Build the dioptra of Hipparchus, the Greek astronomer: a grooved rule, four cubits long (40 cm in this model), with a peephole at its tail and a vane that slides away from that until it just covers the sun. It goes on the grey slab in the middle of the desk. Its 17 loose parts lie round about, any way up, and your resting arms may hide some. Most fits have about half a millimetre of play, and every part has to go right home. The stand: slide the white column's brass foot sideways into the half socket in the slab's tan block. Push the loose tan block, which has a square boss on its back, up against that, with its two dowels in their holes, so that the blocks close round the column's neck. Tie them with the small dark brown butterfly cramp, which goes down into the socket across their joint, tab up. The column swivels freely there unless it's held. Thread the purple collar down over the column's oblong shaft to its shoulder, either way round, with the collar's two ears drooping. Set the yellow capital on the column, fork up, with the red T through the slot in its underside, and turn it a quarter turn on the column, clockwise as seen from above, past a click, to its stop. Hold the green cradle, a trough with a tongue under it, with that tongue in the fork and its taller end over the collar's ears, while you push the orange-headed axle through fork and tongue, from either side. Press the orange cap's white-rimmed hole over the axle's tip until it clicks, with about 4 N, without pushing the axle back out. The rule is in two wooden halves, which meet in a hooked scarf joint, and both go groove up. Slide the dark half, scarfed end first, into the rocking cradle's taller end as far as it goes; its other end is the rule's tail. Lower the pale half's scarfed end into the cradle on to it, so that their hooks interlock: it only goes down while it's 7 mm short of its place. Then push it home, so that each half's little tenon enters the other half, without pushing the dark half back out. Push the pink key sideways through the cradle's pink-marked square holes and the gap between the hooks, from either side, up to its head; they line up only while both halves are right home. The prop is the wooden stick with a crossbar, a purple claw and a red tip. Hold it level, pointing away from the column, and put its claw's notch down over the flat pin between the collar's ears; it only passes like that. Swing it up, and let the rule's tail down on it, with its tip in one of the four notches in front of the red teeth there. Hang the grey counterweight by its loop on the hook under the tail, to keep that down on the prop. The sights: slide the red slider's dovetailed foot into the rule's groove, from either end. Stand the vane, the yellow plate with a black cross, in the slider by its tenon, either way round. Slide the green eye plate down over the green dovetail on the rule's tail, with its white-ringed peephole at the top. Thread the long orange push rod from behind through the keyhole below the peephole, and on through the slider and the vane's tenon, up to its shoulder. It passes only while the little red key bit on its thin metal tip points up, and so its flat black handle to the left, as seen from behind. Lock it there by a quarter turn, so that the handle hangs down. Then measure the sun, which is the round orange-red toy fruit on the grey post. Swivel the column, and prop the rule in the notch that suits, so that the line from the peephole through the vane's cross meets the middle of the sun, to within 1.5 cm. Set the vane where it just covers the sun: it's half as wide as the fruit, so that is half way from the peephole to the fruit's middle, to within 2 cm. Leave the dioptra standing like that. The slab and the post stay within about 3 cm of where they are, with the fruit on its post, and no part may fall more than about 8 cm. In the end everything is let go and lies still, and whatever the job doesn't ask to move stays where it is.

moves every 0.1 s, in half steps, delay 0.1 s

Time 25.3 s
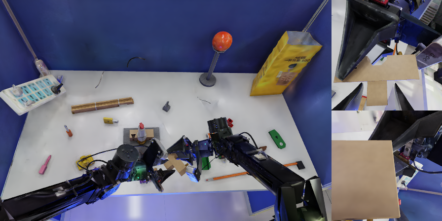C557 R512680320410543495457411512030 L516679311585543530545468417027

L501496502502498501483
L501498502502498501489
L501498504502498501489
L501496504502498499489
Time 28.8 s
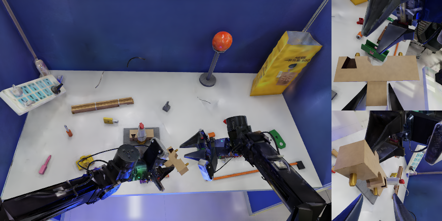C557 R525672319414550507458422547040 L516679311583545532549469418022

R524486503446560499500 L459546553483434528490
R524484505447562503500 L449546554487428530490
R526484505450562508500 L440554547489428530490
R526484505453564511500 L435560543491426531490
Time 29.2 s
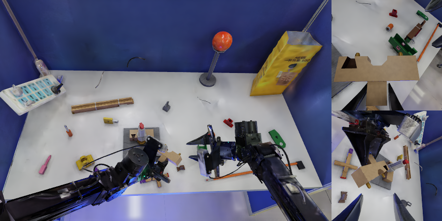C557 R529668319419555522482441579040 L509686319556561556581474447022

R525482507454564516500 L430574540490426533490
R527480508456564520500 L427582535490426533490
R527478508459564525500 L422586531495428532490
R527478508460564528500 L421584529501432534490
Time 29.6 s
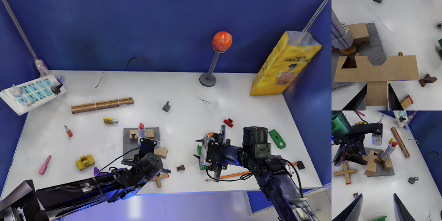C557 R533664320426554539521464591040 L498701325516572567599490488022

R527476508463562533500 L441550537505454524490
R529476507466562536500 L462520545506474514490
R539476509469564535500 L478500533507488506490
R549476512469564533500 L481500515504494507490
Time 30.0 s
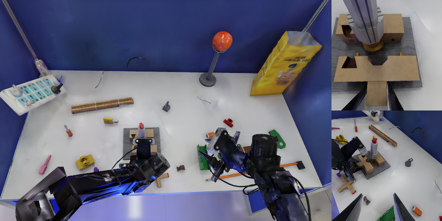C557 R538659321434550555560491580040 L492707331497573569600497507022

R576482510472568517500 L486500504504496507490
R598488506470570502500 L487502502504496507490
R613490492469572491500 L487502502504496507490
R615494478468570488500 L487500502504496507490
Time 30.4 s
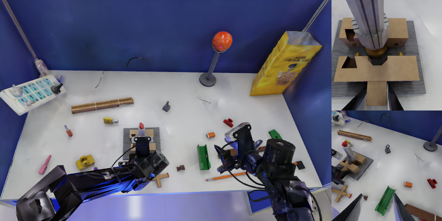C557 R554655323460558570588504547040 L492707332497572569600498507022

R615492457470570489500 L489500503503496505490
R613490444472570490500 L491502502
R568496460481544492500 L494502500
R528502483490518497500 L496502499
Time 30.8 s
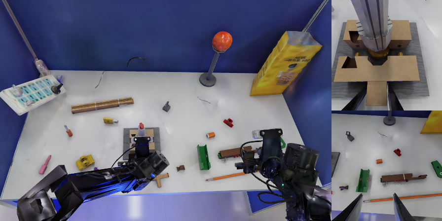C557 R574652316493571570600502508040 L491707332495571570600499508022

R504504499
hold
R503498503
R503498503
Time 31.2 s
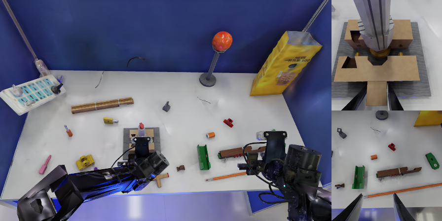C557 R574653315493572569600503507040 L491708332494571570600500509022

R501498502
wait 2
L501500504
L500502506
L501500511
L503498518
L502498521
L504498520
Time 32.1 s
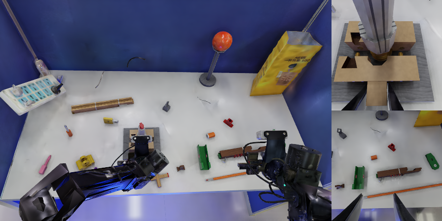C557 R574653315493572569600503507040 L490708334493571570600501510022

L507498519
L509498519
L509500519
L506496523503502497490
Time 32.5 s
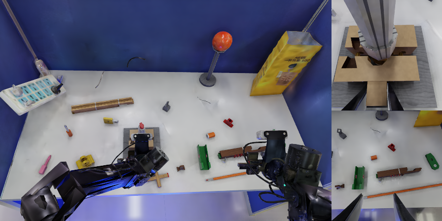C557 R574653315493572569600503507040 L490708335492571570600502509022

L503492526504500495490
L503492526506500495490
L501494523506500495490
L502492521506498495490
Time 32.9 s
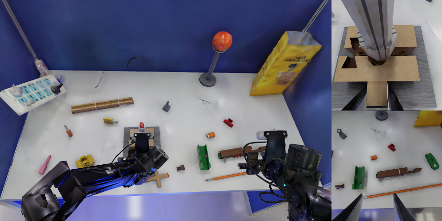C557 R574653315493572569600503507040 L490708336493571570600502508022

L502492521506498495490
L503492520504498495490
L503494520504498495490
L501494519504498495490
L501494519506498495490
L503494520506498495490
L502492521506498495490
L500492521506498495490
L503492520506498495490
L503492520506498495490
L500492521506498495490
L502494509503498497490
L502496501
L502496499502500499490
L502498492
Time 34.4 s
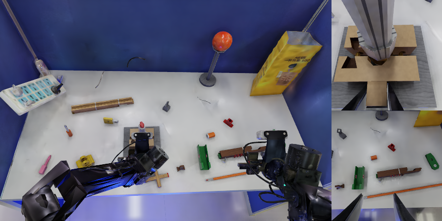C557 R574653315493572569600503507040 L490708336493571570600502509022

L501498488
L501498484498500501490
L503500482
L505500489496502499490
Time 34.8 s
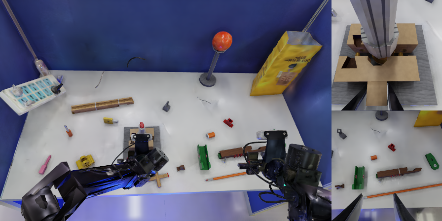C557 R574653315493572569600503507040 L490708335491570570599502510022

L509500497497504495490
L509500498497504495490
L509500497497504495490
L509500497497504497490
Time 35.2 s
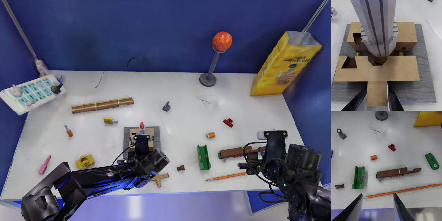C557 R574653315493572569600503507040 L490708334491570571599502510022

L509500497497504497490
L507500496497504497490
L507500498497504497490
L507500498
L504500499
hold
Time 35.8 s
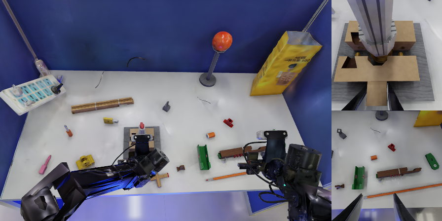C557 R574653315493572569600503507040 L490708334493571570600501509022

hold
hold
L502500499
L503498497
L503500497
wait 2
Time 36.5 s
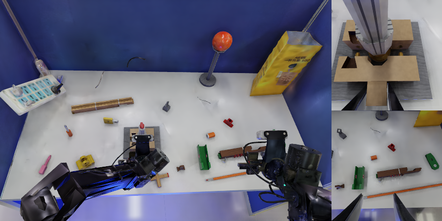C557 R574653315493572569600503507040 L491708334494572569600500508022

hold
L500498500502500499490
hold
L498498508
L498498514
L498498520
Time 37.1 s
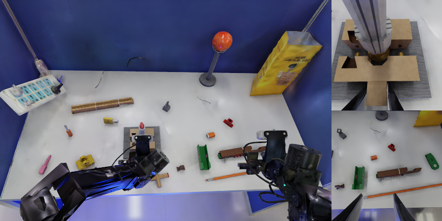C557 R574653315493572569600503507040 L491708334495572570600500507022

L497498524
L497500518
L499500516
L499500518
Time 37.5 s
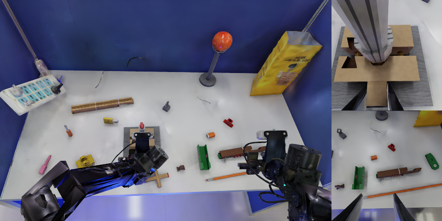C557 R574653315493572569600503507040 L491708336495572570600500507022

L499500516
L499496518504498499490
L497494518506496500490
L497492516506496500490
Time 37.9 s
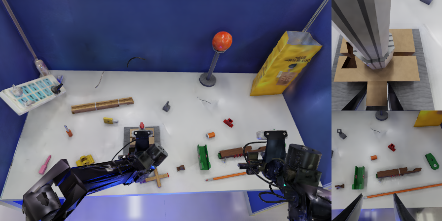C557 R574653315493572569600503507040 L491708338494572570600500508022

L498492514506496500490
L499492512506498500490
L499492512506498500490
L499492512506496500490
L499492512506496500490
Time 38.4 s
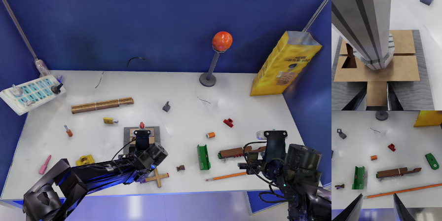C557 R574653315493572569600503507040 L491708339494571570600500508022

L497492510506498500490
L498492508
L498494508
L498494506
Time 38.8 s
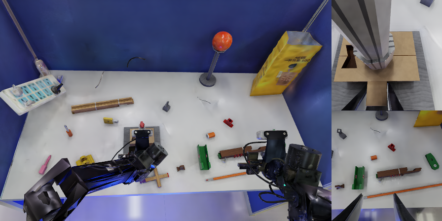C557 R574653315493572569600503507040 L491708339494571570600500508022

L498494506
L498494506
L498494506
L498494506
L499494504
L499494504
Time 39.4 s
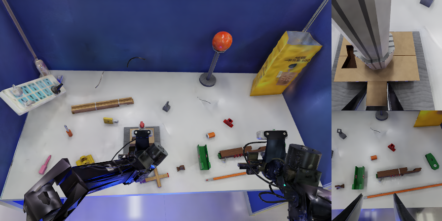C557 R574653315493572569600503507040 L491708339494570571600500508022

L499494504
L499494504
L499496504
L499496504
L499496504
L499496504
L499496504
L499496504
L499496504
L499496504
L499496504
L499496504
L499498502
L498498501
hold
L500500500
L501502498498500499490
L501502498498500499514
L501504498498500501512
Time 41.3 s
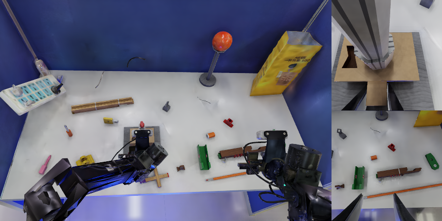C557 R574653315493572569600503507040 L491707340493569572600501509024

L502508494496502499509
L503518488490504497500
L503522484488506499500
L503522484488506499500
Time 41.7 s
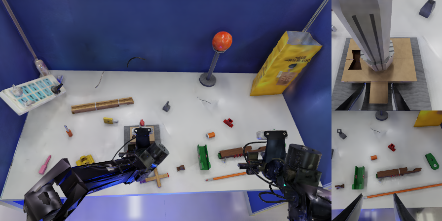C557 R574653315493572569600503507040 L490705341492567574599501510033

L503522484488506499500
L503522484488506499500
L504508472490506499500
L504492457492504500500
L518478439491504502500
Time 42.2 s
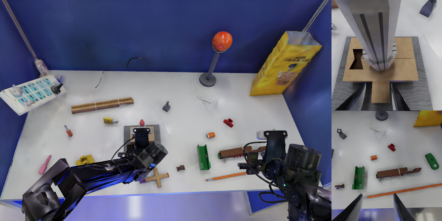C557 R574653315493572569600503507040 L490703340493567573599498511033

L531476424491506503500
L555492418491504503505
L574504420491502503505
L583516416490502505500
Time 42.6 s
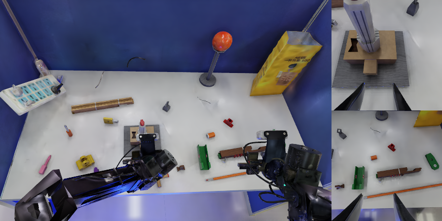C557 R574653315493572569600503507040 L501698329495568573600497509037

L577520414489500507500
L580516428492494506500
L585512440492488506500
L585514452493480508500
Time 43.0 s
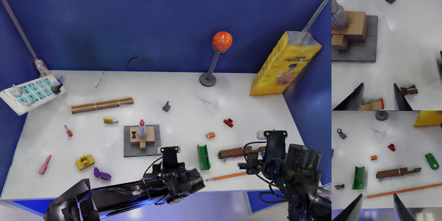C557 R574653315493572569600503507040 L520698319494569572599495513037

L583518458493472508500
L539520466493480510500
L494518471492492512500
L483508480495500511500
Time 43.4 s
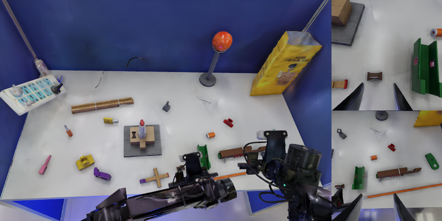C557 R574653315493572569600503507040 L532699315485570570597496525037

L490508485495502509500
L491508483495502509500
L491508481495504509500
L496508484496504507500
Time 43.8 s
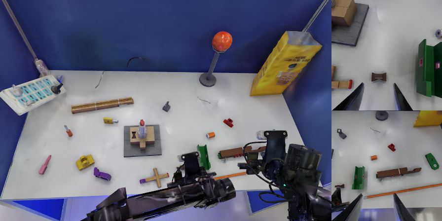C557 R574653315493572569600503507040 L531699315483570569597498526037

L497506491
L497504495
L499504498
L499504498
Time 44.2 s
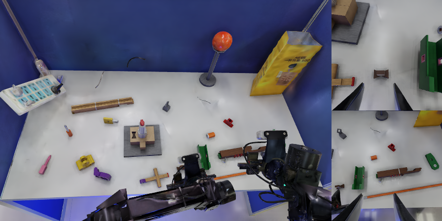C557 R574653315493572569600503507040 L530700314483570569597499525037

L501504498
hold
hold
hold
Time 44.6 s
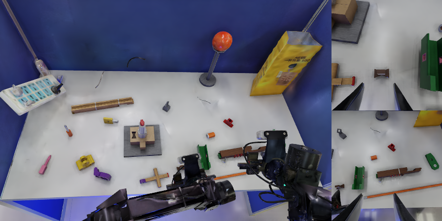C557 R574653315493572569600503507040 L530700314483571569597500525037

L499514512
L495528524
L495536530
L495534532
L499524525
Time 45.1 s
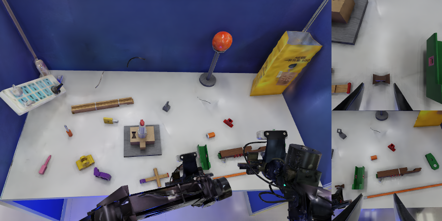C557 R574653315493572569600503507040 L529705318482571568597500525037

L501518517
L502510509
L500506506
L499502502501502498469
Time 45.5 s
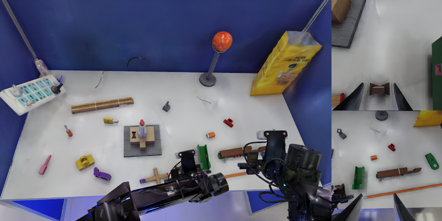C557 R574653315493572569600503507040 L529707320483571569597500525037

L499502502501502498469
L501496502501500498481
L503490503501500496493
L501492502501500498493
